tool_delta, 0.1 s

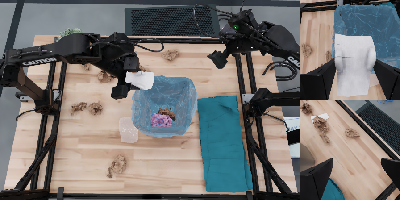R 261 770 472, -44 82 36, 63 0 78, 79. L -39 722 320, 62 78 -7, -11 1 -99, 57. Camera 1019, 1 95 32, 100 -1 0

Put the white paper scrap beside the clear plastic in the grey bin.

R500500500500500500500 L526515519500501498459
